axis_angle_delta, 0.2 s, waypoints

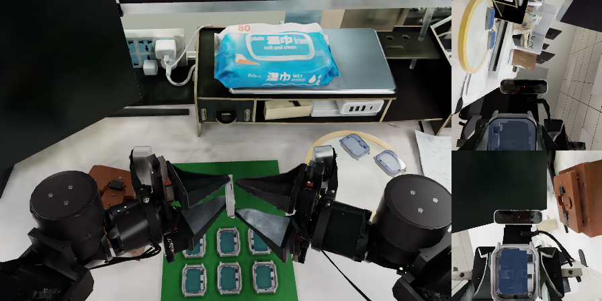R 304 -15 186, 43 90 -11, -23 -1 -97, 48. L 320 12 178, 40 -91 -11, 22 -2 97, 36. Camera 72 19 604, 59 -3 -80, -5 -100 0

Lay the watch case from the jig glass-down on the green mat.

right position: 0.0 0.0 0.0; rotation: -0.33 0.12 -0.94 0.1; gripper: 4.8
left position: -0.1 -0.1 0.4; rotation: -0.76 -0.49 -0.42 0.6; gripper: 2.6
